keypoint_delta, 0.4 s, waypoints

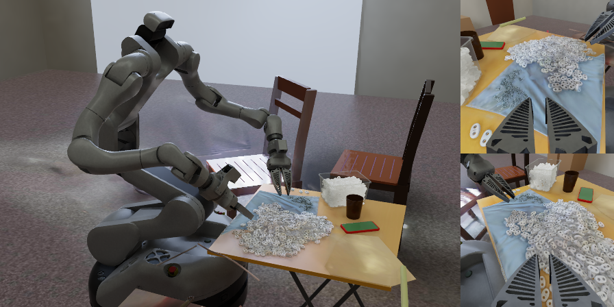R 62 788 1529, 59 71 40, 56 0 -83, 20. L 221 824 1801, 9 62 -78, -99 -5 -16, 26. Base. Camera 854, 0 34 94, 100 0 0

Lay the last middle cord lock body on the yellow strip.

R500500500498500504503500496 L509495388433501520442501487 B500500500
